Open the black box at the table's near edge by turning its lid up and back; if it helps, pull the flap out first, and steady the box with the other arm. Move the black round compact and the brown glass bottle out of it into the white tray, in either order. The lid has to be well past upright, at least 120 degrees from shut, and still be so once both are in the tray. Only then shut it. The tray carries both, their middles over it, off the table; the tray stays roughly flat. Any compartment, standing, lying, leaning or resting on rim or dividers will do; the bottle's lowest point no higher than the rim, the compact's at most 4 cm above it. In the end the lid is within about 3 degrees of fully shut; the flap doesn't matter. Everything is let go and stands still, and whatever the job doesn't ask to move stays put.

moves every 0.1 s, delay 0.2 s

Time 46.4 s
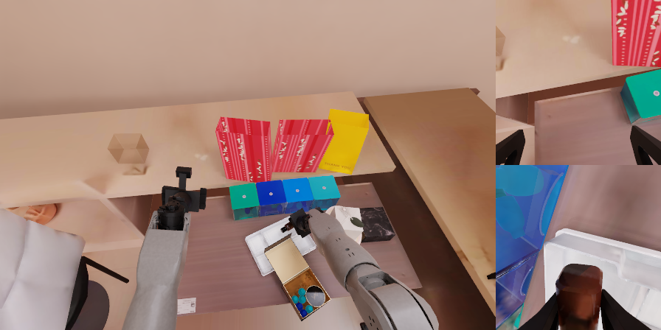C553 R544760365478590536546543422033e560639264 L445679364496564576599512496089e448652214 E500553

R498509501
R497509501
R497507502e497505504
R497506501e499508499 L500502500
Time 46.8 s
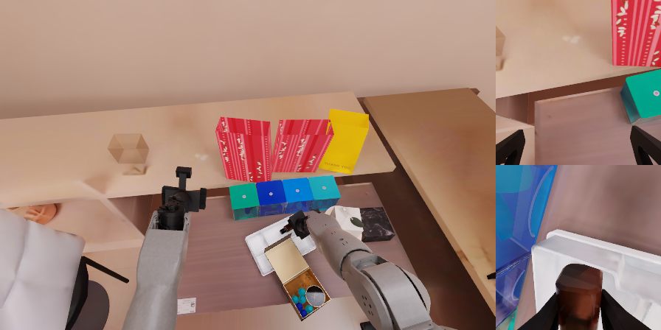C553 R543763365477591536546542422033e558634272 L445679364496564576599512496089e448652214 E500553

R498507497500500500514 L500502500
R498509492499500500511
R497508492499500500507
R497506494
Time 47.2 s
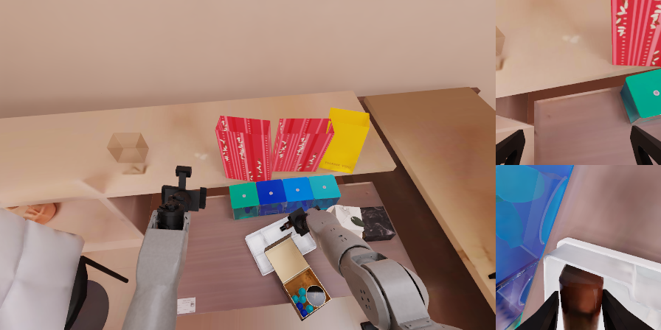C553 R545760363478590537547543423039e559631269 L446677358495564576599512496089e451650208 E500553

R498505495
R499504497
R499504497e501500502
R500503498
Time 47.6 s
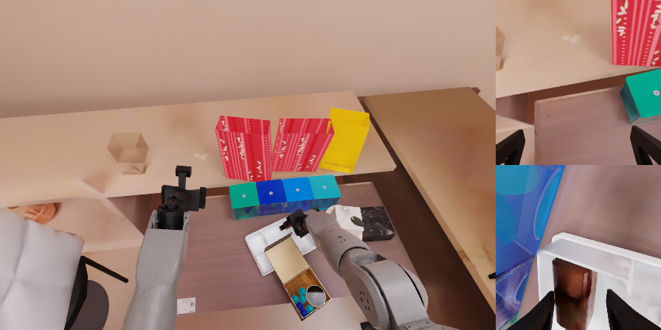C553 R544761362477590537547543423043e559632269 L446677358495564576599512496089e451650208 E500553

R500503499 L500502500
R500503499e502499503 L500502500
R501503499 L500502500
R502502499 L500502500
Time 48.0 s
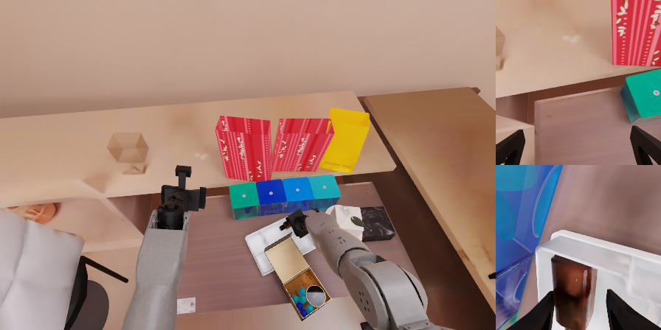C553 R544761362477590537547544423043e559632268 L446677358495564576599512496089e451650208 E500553

R502501501 L500502500
Re501499504 L500502500
R500502500e501498505 L500502500
R499502500e502499504 L500502500
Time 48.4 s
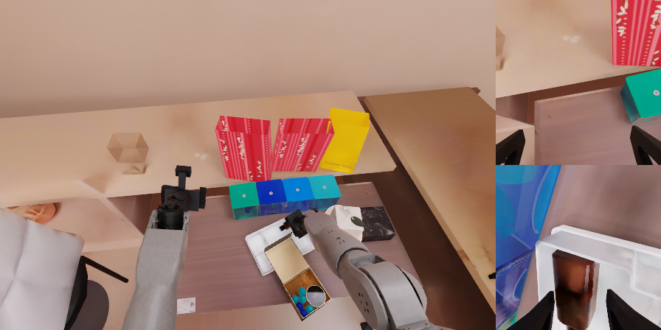C553 R543761362477590536547543423043e559632268 L446677358495564576599512496089e451650208 E500553

R499502500e502499504 L500502500
R501502501e503499504 L500502500
R501502501 L500502500
R501501502 L500502500
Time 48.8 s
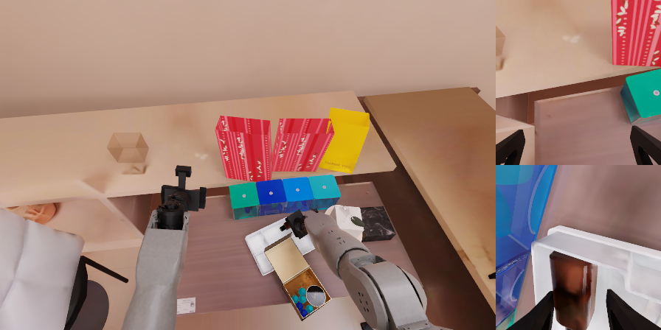C553 R543761361477590536547543423043e559632268 L446677358495564576599512496089e451650208 E500553

R502500502 L500502500
L500502500
Re501499503 L500502500
R501504497e500498505 L500502500
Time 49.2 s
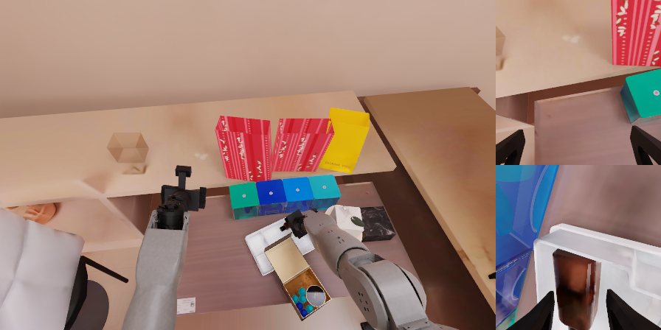C553 R542761362477590537547543423043e559632269 L446677358495564576599512496089e451650208 E500553

R498505496e501499504 L500502500
R500503498
R505498505
R504498505
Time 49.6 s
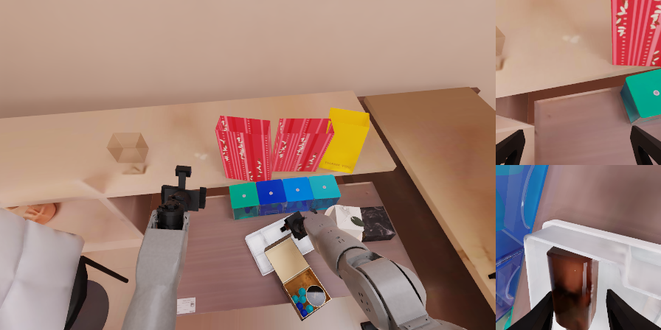C553 R542762360476590536547543423043e559631269 L446677358495564576599512496089e451650208 E500553

R502500502
hold
hold
hold
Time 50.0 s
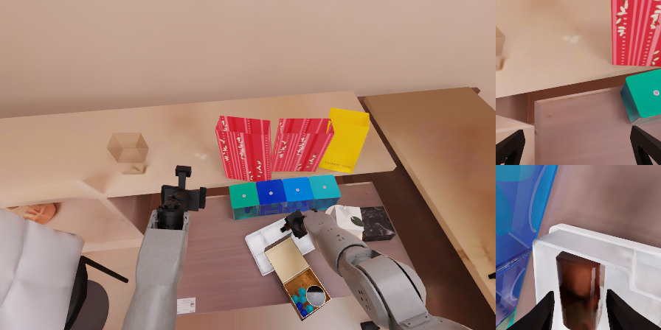C553 R542761361477590536547543423043e559631270 L446677358495564576599512496089e451650208 E500553

hold
hold
hold
R500485501
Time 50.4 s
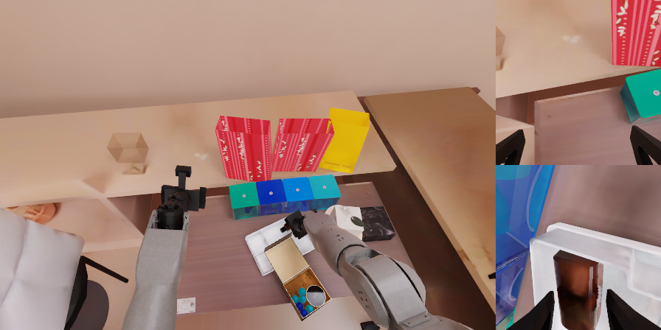C553 R542762361477590536547543423043e559631269 L446677358495564576599512496089e451650208 E500553

R499470500
R501460489500500500500e532545423
R504459473498500499500e531542418
R508463459496500498500e528538417
R510466450495500498500e524532418
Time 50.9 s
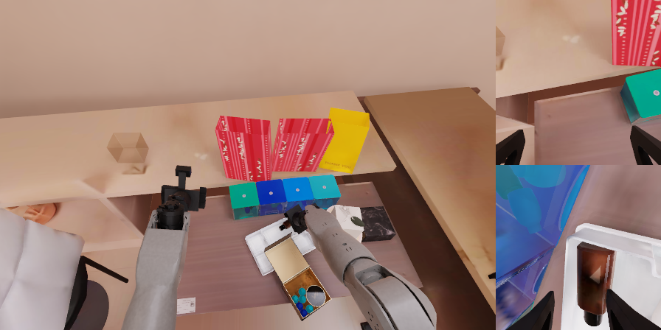C553 R542754364477590537547543423043e564638259 L446677358495564576599512496089e451650208 E500553

R511470445495500498500e521526422
R510480455496500498500e515518442
R511489454496500498500e512514448
R512497456497500498500
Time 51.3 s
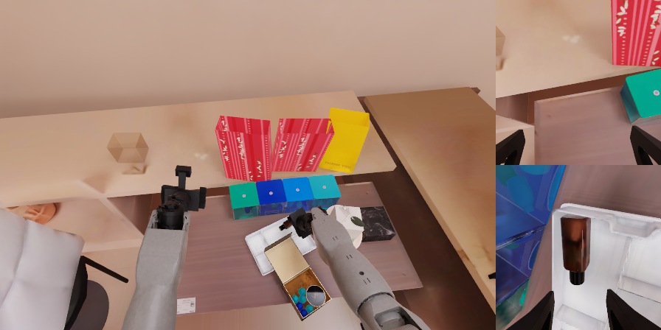C553 R544745353480592533548539421043e570646240 L446677358495564576599512496089e451650208 E500553

R510502462497500498500
R511502463497501498500
R512502463496501498500
R513501464497501499500
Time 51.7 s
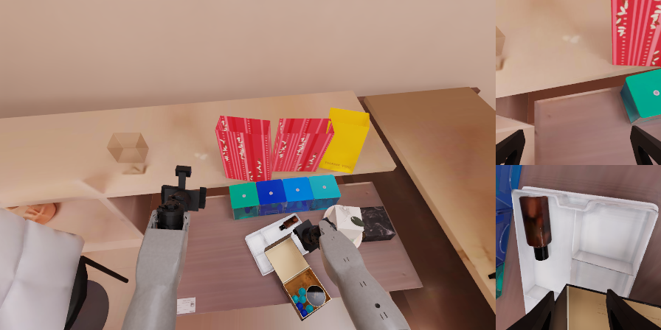C553 R548742338482594529549534420043e574650223 L446677358495564576599512496089e451650208 E500553

R514504460496501498500
R513505458496501498500
R511504460496500498500
R509504460497500499500
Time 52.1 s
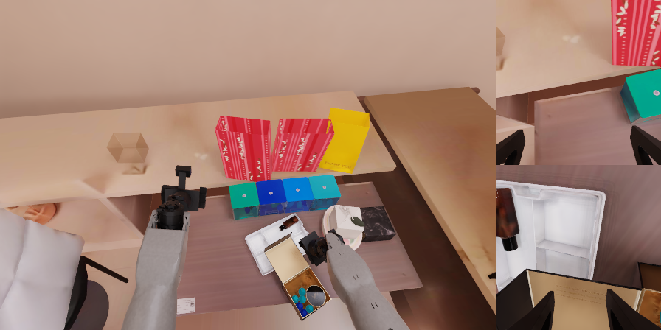C553 R553742325485596525548530418043e577650212 L446677358495564576599512496089e451650208 E500553

R510504460497501498500e500499465
R510505459497501498500e498498465
R505507457497501498500
R500506458497500499500
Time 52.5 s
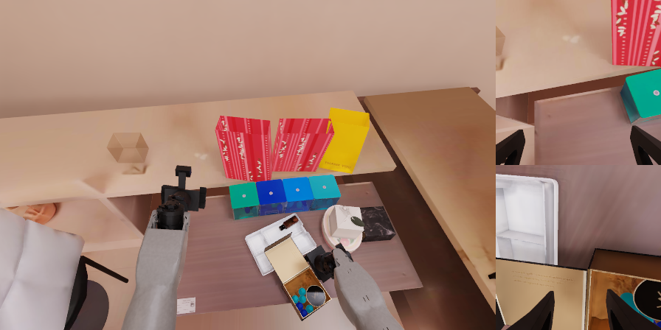C553 R557743311488597522548525416043e579650200 L446677358495564576599512496089e451650208 E500553

R498505465497500499500
R494511477495500498500
R489514488495500497500
R488513496496500497500
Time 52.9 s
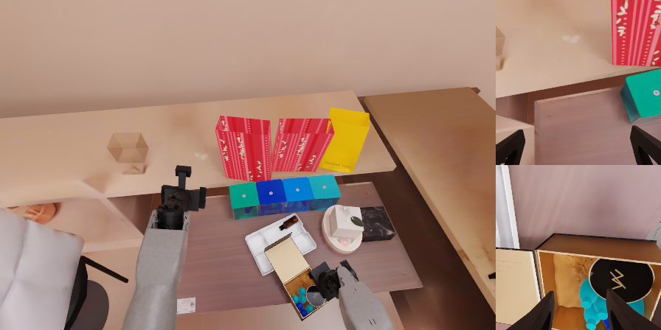C553 R558745298490598518548521415043e579649190 L446677358495564576599512496089e451650208 E500553

R488507500
R494507500496500499500
R500509499495500498500
R500509500496500497500e487503510
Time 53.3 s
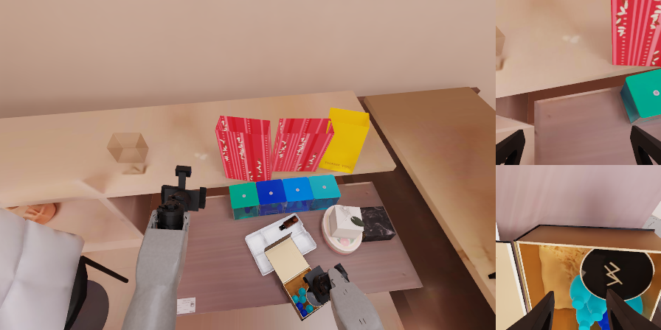C553 R555749295492599513548515414043e576649192 L446677358495564576599512496089e451650208 E500553

R499508501497500498500e487502509
R493508499496500499500
R496508499496500498500
R499507501496500498500
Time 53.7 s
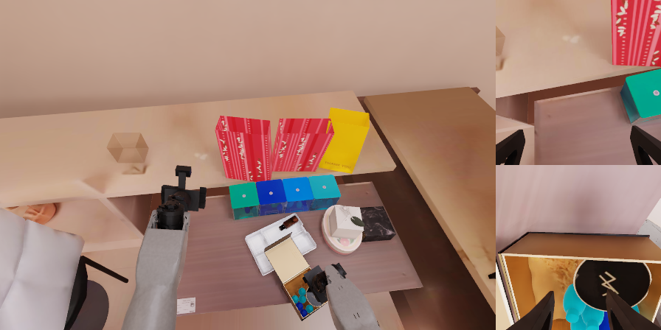C553 R556753295496600508549509413043e573650195 L446677358495564576599512496089e451650208 E500553

R499504501
R497502501
R497501499
R497501498
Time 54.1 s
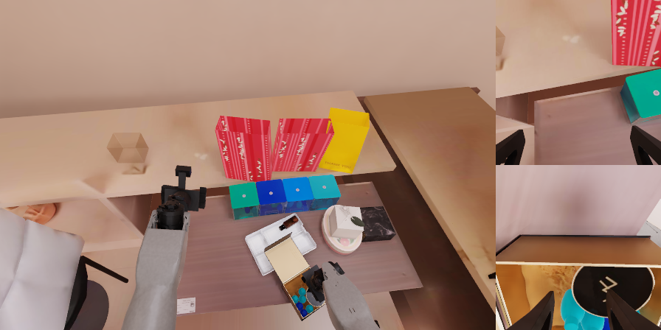C553 R556755295498600504549504413043e572650198 L446677358495564576599512496089e451650208 E500553

R498501499
R498501498
R498501499
hold
hold
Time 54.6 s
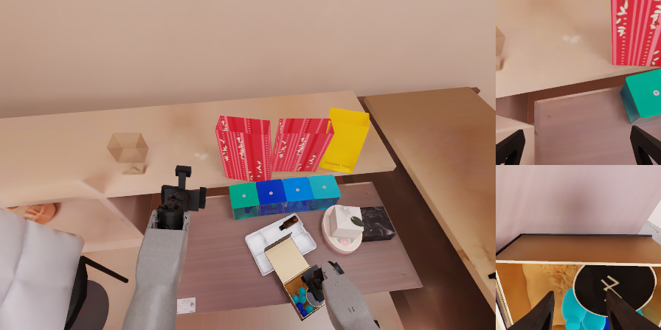C553 R555755295498600504549504413043e572650199 L446677358495564576599512496089e451650208 E500553

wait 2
R500505499
R500510499
R499510500
R499506502
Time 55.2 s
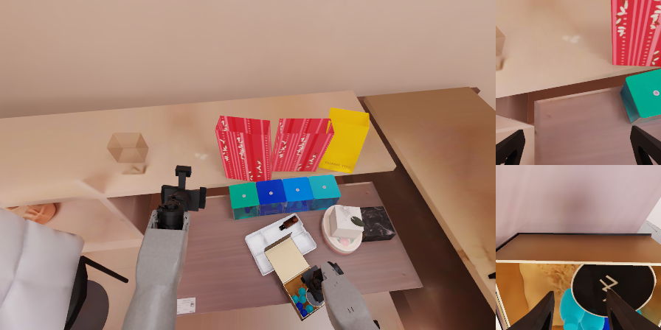C553 R555756295498600503549503413043e571650199 L446677358495564576599512496089e451650208 E500553

R499503504
R499504503
R499504501
R499503501
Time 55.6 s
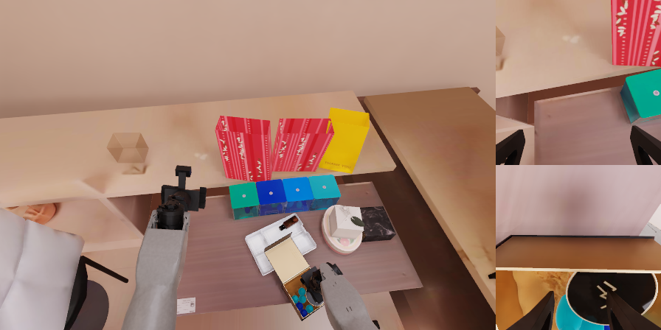C553 R555758295499600502549503413043e571651200 L446677358495564576599512496089e451650208 E500553

R498503504
R497503506
R496503508e491501504
R495503509e490501505
R493503508
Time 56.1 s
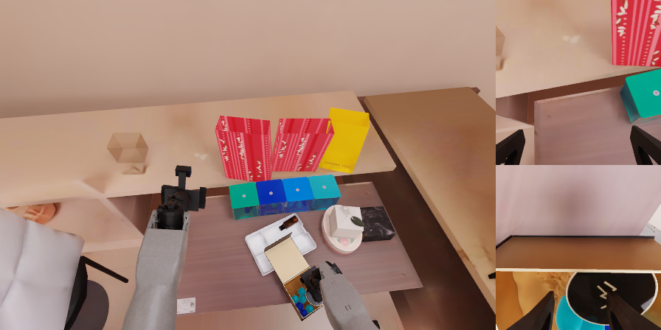C553 R555758295499600501550501413043e570651201 L446677358495564576599512496089e451650208 E500553

R495503507
R495504507
R495503507
R496501506
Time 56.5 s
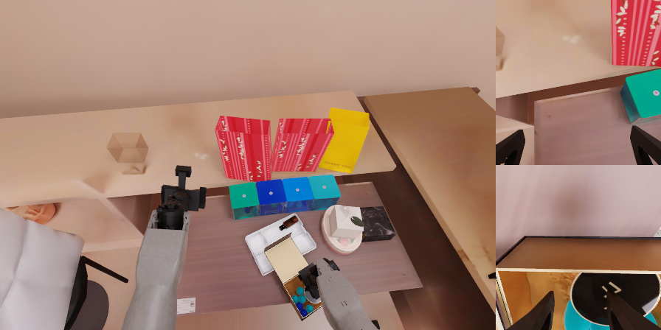C553 R554758298499600502550502413043e568651203 L446677358495564576599512496089e451650208 E500553

R497499504
R499491501
R500483501
R504483493501500501525
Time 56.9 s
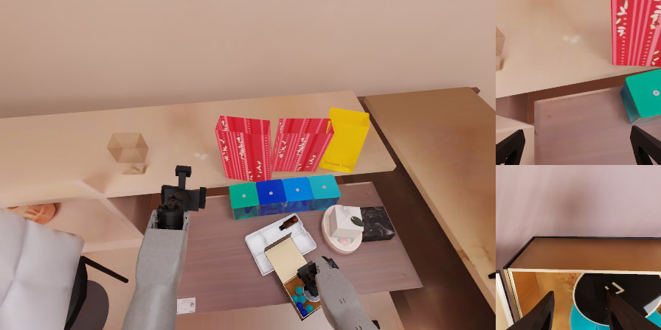C553 R553757300499600503549503413043e566651204 L446677358495564576599512496089e451650208 E500553

R503488484500501501525e468497477
R496494481500500502515
R497501483499500502519e499499485
R505501489500500501518
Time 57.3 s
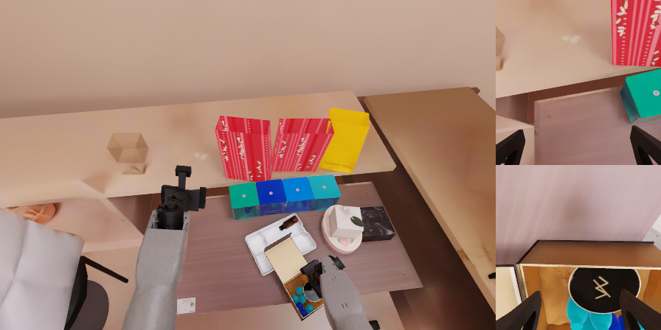C553 R555752298499600504549504413066e558650199 L446677358495564576599512496089e451650209 E500553

R512500493501501499511
R511500495
R506504496
R503507498
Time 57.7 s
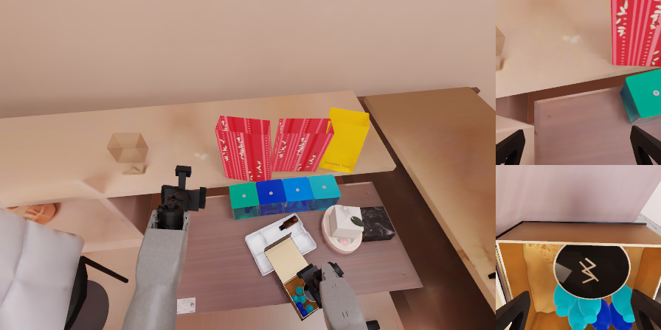C553 R554752294497600503550504413084e557649195 L446677358495564576599512496089e451650209 E500553

R503508500
R504508500e510502503
R504504502e509502503
R505501503
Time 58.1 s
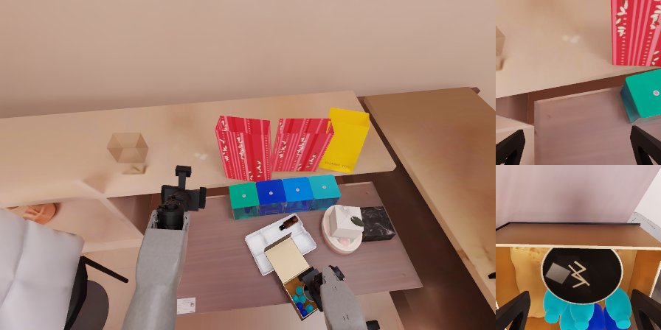C553 R555754292497600503549504413084e558649194 L446677358495564576599512496089e451650209 E500553

R503500503
R502500503
R502500503
R501500502
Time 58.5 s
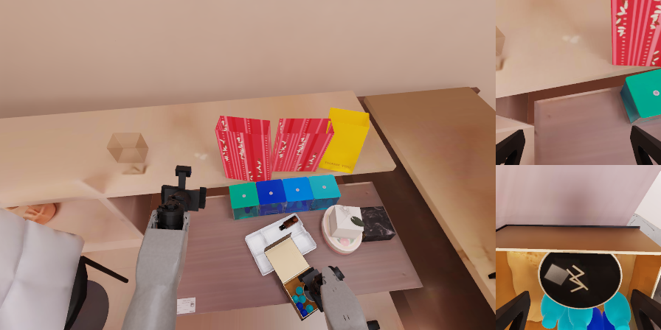C553 R555755292498600503550504413084e559650194 L446677358495564576599512496089e451650209 E500553

hold
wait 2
R503503501
R504506501
R504505501
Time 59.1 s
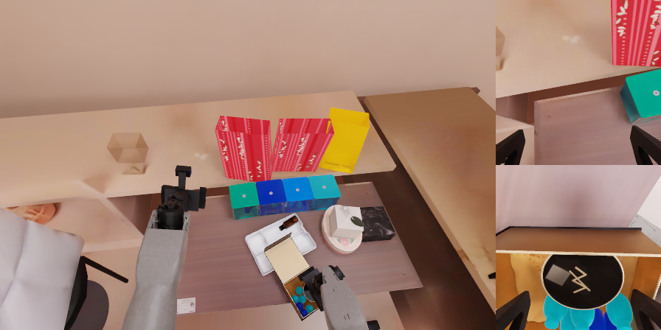C553 R555755292498600504549504413084e560650195 L446677358495564576599512496089e451650209 E500553

R504506501
R502507501
R501506500
R500506500
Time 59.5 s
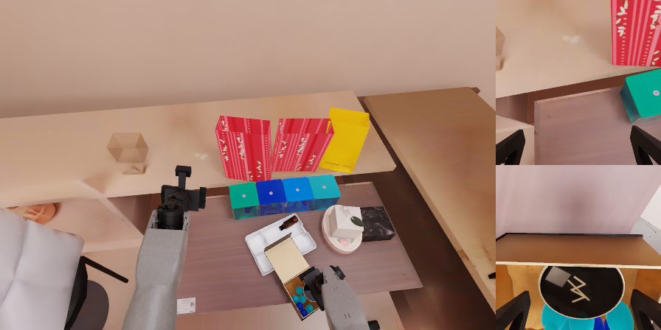C553 R556757293497600504549505413084e560650196 L446677358495564576599512496089e451650209 E500553

R500507501
R500506500
R501503500499500500495
R501501500499500500495e506501501
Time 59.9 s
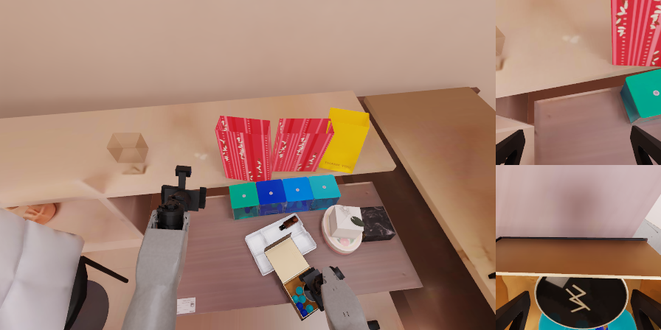C553 R556759293497600504549505413084e561650197 L446677358495564576599512496089e451650209 E500553

R499500500500500500490e506501500
R502500500500499499490
R501501499500499500490
R499501499500500500490
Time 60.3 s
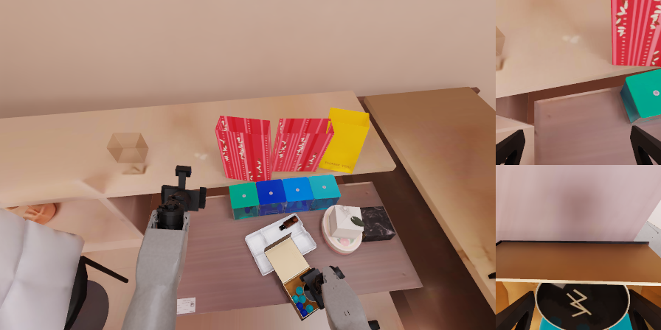C553 R557759293497600504548505413074e562650198 L446677358495564576599512496089e451650209 E500553

R499501499500500500495
R499501500500500500495
R499500500500500500495
R499500500500500500505
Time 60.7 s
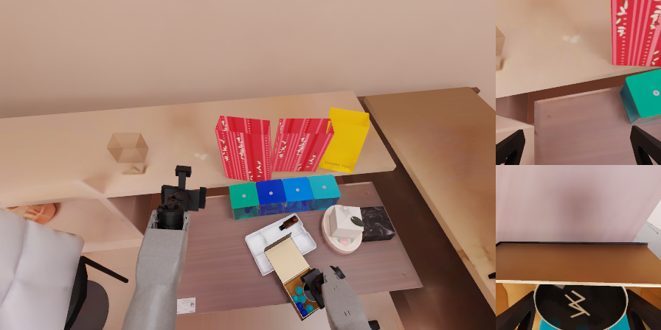C553 R557759293497600504548505413072e562650198 L446677358495564576599512496089e451650209 E500553

hold
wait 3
R501492499
R501482500
R499472502504500503500
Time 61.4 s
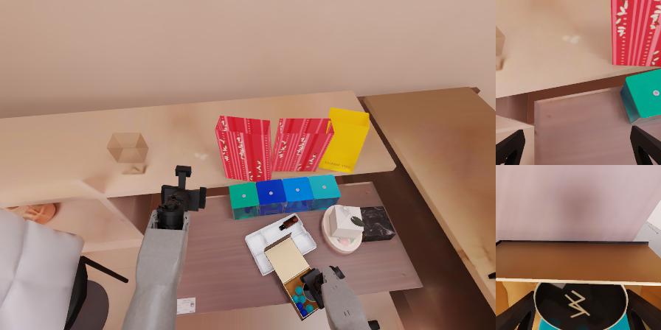C553 R557759293498600503549504413072e562650197 L446677358495564576599512496089e451650209 E500553

R497469501507500505500
R500466502510500506500
R501464504512500506500
R500460518513500507500
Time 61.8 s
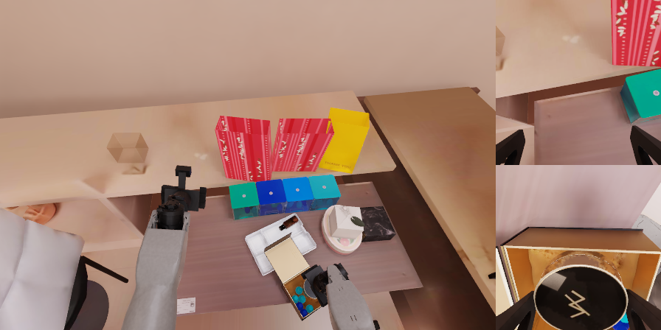C553 R556748295494599510548511413072e562649191 L446677358495564576599512496089e451650209 E500553

R499458530513500507500
R497468538510500505500
R497476541507500503500
R497484537504500503500
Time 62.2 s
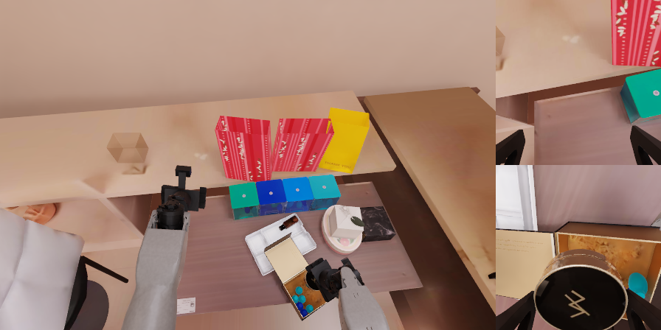C553 R556734301486596525547529416072e564648185 L446677358495564576599512496089e451650209 E500553

R497489538
R498495539
R496498540e502505538
R494496543501500500500e502504540
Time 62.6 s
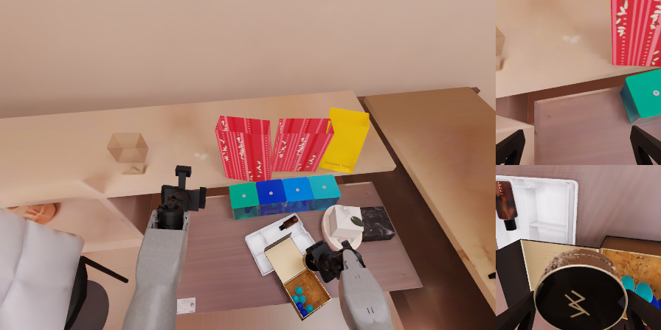C553 R556729314484594529546533418072e564650194 L446677358495564576599512496089e451650209 E500553

R495496543
R496496543500499500500
R497497543
R496497544
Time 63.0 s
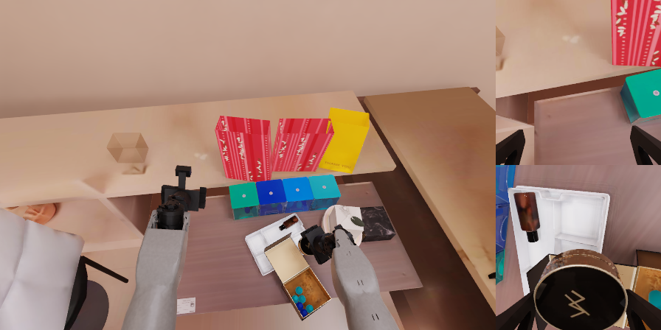C553 R553729329483594529546533418072e564651208 L446677358495564576599512496089e451650209 E500553

R495496543500500500500
R495499543
R494502543500500500500
R495502535
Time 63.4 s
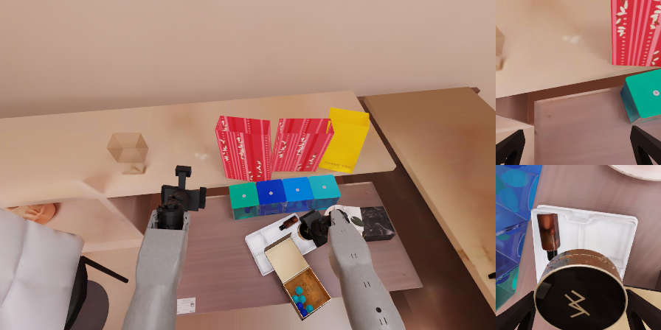C553 R554730343484595527547531417072e564650224 L446677358495564576599512496089e451650208 E500553

R495511521494500496500
R497519510490500494500
R495521504490500495500e498490532
R495515505493500496500e500492526
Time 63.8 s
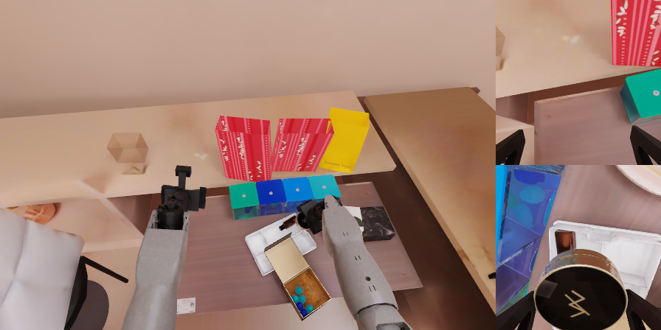C553 R554734353488597522547525415072e563646238 L446677358495564576599512496089e451650208 E500553

R499511504495500497500
R501510503495500497500
R501509501496500498500
R500507502497500498500
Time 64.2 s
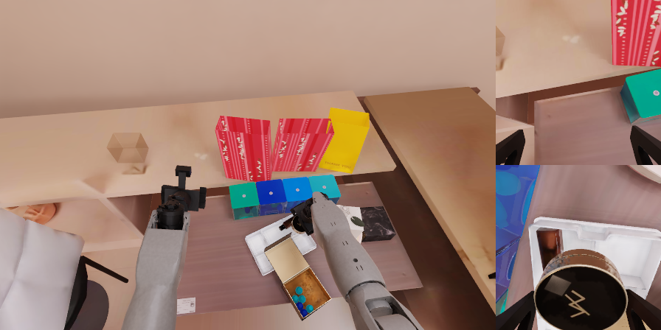C553 R551740353493599511549513414072e562643248 L446677358495564576599512496089e451650208 E500553

R499506502498500498500
R498506503497500498500
R498506503497500499500
R496504504
